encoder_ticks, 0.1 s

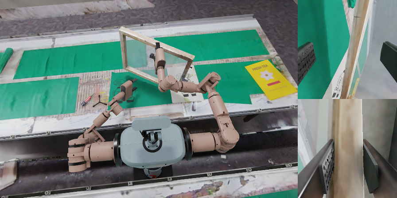R joints -8 91 25 -97 -10 93 -21, 648 -96 526, 100 0 4, -4 -9 100, 28. L joints -109 -85 142 -104 6 50 -121, 609 90 150, 73 -52 -43, 40 -18 90, 81. Camera -179 14 1342, 47 -2 -88, -9 -100 -2
1953,3081,2335,945,1937,3108,1810,28,813,1086,3661,867,2114,2621,667,81

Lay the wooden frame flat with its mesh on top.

1918,3017,2257,872,1868,3029,1848,0,726,1190,3609,874,1865,2583,716,82
